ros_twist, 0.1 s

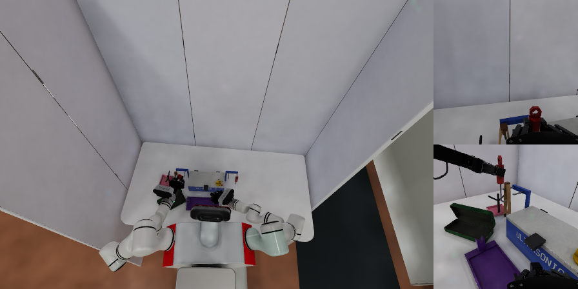R 332 -3 78, 50 66 -56, 80 -60 1, 0. L 391 179 192, 91 -24 -34, -26 -97 0, 18. Camera -186 -14 1447, 54 -1 -84, 0 -100 1

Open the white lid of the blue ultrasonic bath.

right_twist: {linear: {x: 0.029, y: 0.011, z: -0.017}, angular: {x: 0.29, y: -0.26, z: -0.02}}
right_gripper: {position: 0.000}
left_twist: {linear: {x: 0.000, y: 0.000, z: 0.000}, angular: {x: 0.00, y: 0.00, z: 0.00}}
left_gripper: {position: 0.000}
